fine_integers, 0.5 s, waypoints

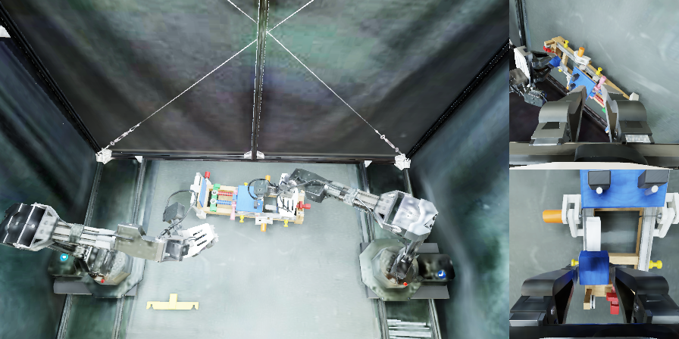R 191 -100 104, -6 11 -99, 99 -9 -7, 33. L 34 123 244, 34 -47 -82, -29 77 -56, 17. Camera -215 28 1236, 44 -2 -90, 1 -100 3
19145,-9989,10419,-22374,-20348,-467,3339,3416,12312,24367,-5641,27205,-8050,1717

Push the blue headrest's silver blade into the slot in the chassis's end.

21941,-11231,8014,-23176,-20932,-149,2008,3505,12338,24411,-5621,27199,-8034,1762
